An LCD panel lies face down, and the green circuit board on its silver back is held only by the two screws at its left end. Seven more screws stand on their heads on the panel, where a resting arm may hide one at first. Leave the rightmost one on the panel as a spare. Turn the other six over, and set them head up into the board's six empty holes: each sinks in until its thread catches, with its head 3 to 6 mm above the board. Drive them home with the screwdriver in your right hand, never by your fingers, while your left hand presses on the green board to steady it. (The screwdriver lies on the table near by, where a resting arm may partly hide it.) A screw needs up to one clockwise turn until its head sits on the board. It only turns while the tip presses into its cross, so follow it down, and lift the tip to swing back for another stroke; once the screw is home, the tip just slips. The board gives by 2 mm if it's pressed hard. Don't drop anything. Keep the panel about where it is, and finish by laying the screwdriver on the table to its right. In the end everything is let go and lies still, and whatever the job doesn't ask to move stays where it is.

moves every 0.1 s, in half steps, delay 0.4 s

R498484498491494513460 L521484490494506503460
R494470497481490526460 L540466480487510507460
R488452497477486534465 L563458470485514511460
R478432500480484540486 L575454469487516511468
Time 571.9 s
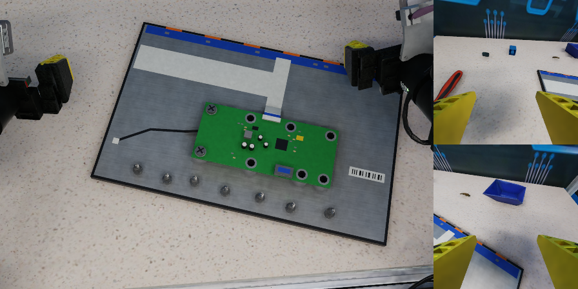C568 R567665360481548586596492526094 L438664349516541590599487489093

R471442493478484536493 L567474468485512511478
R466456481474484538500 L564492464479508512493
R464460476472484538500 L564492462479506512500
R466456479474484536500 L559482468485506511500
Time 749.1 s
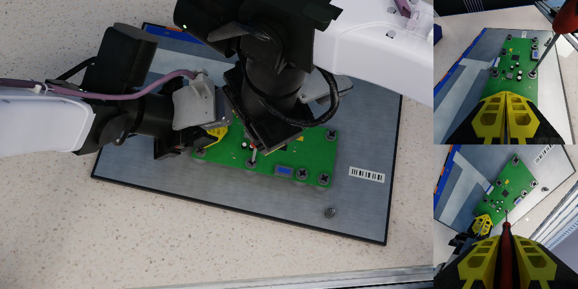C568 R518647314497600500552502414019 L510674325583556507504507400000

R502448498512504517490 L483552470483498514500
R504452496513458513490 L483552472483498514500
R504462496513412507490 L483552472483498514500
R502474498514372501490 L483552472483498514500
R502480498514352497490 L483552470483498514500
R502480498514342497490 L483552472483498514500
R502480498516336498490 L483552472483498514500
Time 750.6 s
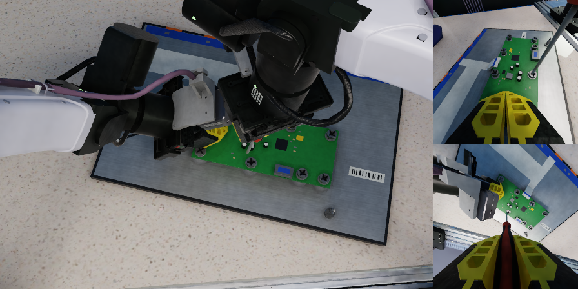C568 R518643313494600502587505548019 L510674325583556507503508400000

R500480498516330498490 L483552472483498514500
R500480498516332498490 L483552470483498514500
R500480498516332498490 L483552470483498514500
R500480498516332498490 L483552472483498514500
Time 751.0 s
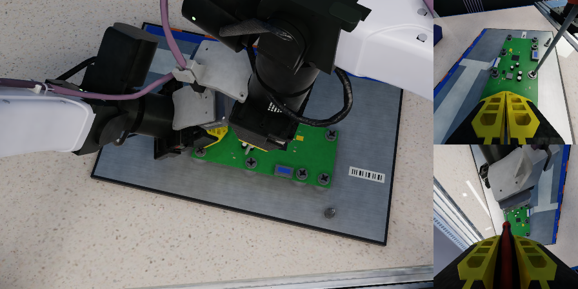C568 R518643313495600503527499596019 L510674325583556507503508400000

R500480496516330498490 L483552472483498514500
R500480496516330498490 L483552470483498514500
R514470497508380501490 L483552470483498514500
R528460497498430504490 L483552472483498514500
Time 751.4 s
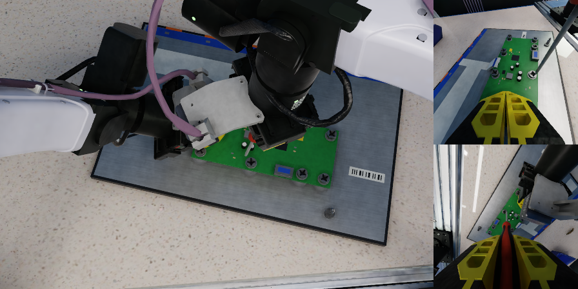C568 R519643313495600504451495587019 L510674325583556507503508400000

R524472498498466502490 L483552470483498514500
R516482498500482502490 L483552472483498514500
R502488496502486502490 L483552472483498514500
R496496498504490502490 L483552472483498514500
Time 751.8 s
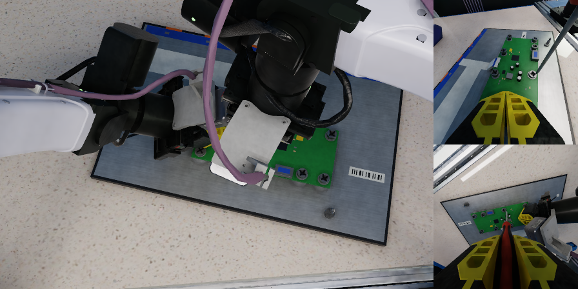C568 R519643314495600505406494534019 L510674325583556507503508400000

R498504500502494500490 L483552470483498514500
R498512500500496498490 L483552470483498514500
R496516500498496496490 L483552470483498514500
R496520500497496494490 L483552470483498514500
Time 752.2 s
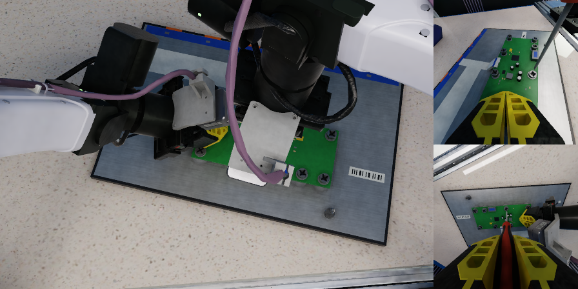C568 R521643314496600504403496524019 L510674325583556507503508400000

R496516500496496496490 L483552472483498514500
R498514500496496496490 L483552472483498514500
R498512500496496496490 L483552470483498514500
R500516500497496494490 L483552470483498514500
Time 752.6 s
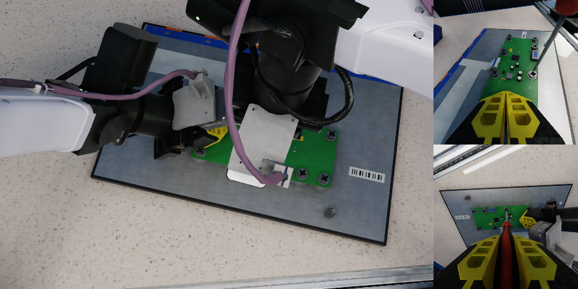C568 R520645314497600503403497524019 L510674325583556507503508400000

R500518500497498494490 L483552472483498514500
R500520500495498493490 L483552472483498514500
R500520500495498493490 L483552470483498514500
R500518500495498493490 L483552470483498514500
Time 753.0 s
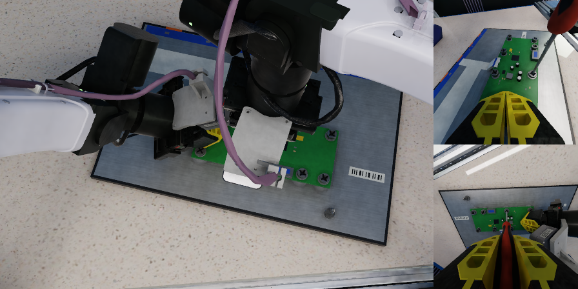C568 R520647315499600502403499523019 L510674325583556507503508400000

R500518500495498493490 L483552470483498514500
R500518500495498493490 L483552470483498514500
R500518500497498494490 L483552470483498514500
R500518500497498494490 L483552470483498514500
R500518498495498493490 L483552470483498514500
R500518500495498493490 L483552472483498514500
R500518498495540493490 L483552472483498514500
R500518500497584494490 L483552470483498514500
R500518500497620494490 L483552472483498514500
R500518500497640494490 L483552470483498514500
R500518500497650494490 L483552472483498514500
R500518500497656494490 L483552472483498514500
R498518500497658494490 L483552470483498514500
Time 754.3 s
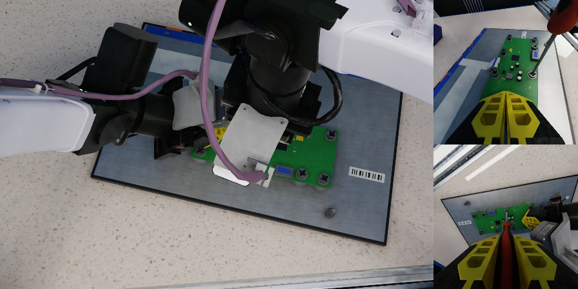C568 R520647314500600501409499542019 L510674325583556507503507400000

R498518502497660494490 L483552470483498514500
R498518502497662494490 L483552472483498514500
R498518504497662494490 L483552470483498514500
R500518502497620494490 L483552472483498514500
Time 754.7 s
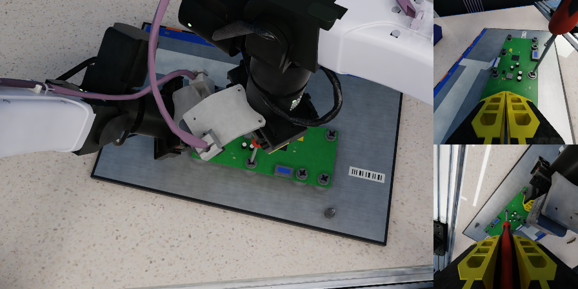C568 R520647314500600500456500590019 L510674325583556507503507400000

R502518500497576494490 L483552472483498514500
R502518500499542494490 L483552470483498514500
R502518500499524494490 L483552470483498514500
R502518500499514494490 L483552470483498514500
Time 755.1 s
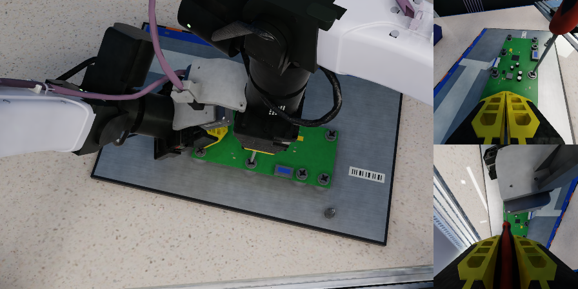C568 R519647313500600499527501596019 L510674325583556507503507400000

R502518500499510494490 L483552472483498514500
R502518500499506494490 L483552472483498514500
R502518502498506496490 L483552470483498514500
R502518502498504496490 L483552470483498514500
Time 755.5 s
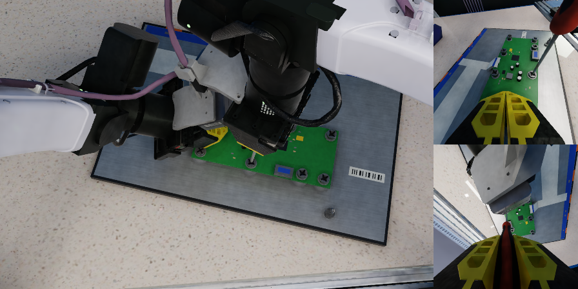C568 R519647313499600498547502588019 L510674325583556507503507400000

R502518500497504494490 L483552472483498514500
R504496500502504502490 L483552472483498514500
R504474500507504509490 L483552470483498514500
R506466499509504511490 L483552470483498514500
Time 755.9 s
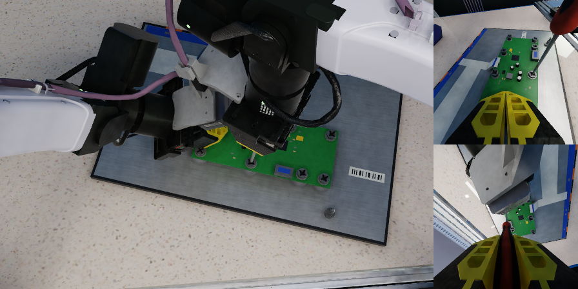C568 R519647313500600498549502587019 L510674325583556507503507400000

R506456499511504513490 L483552470483498514500
R504458498511462511490 L481552470483498514500
R504462500513418509490 L481552470483498514500
R502472500514380503490 L483552470483498514500
R502476500514360501490 L481552470483498514500
R502476502514350501490 L481552470483498514500
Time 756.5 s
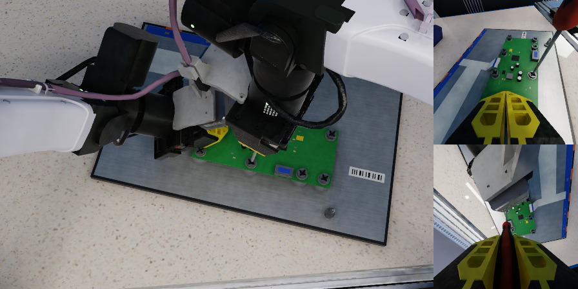C568 R520646312498600500548501588019 L510674325583555507503508400000

R502476500514346501490 L483552470483498514500
R502476500514342501490 L481552470483498514500
R502476500514342501490 L481552470483498514500
R502476500514340501490 L481552470483498514500
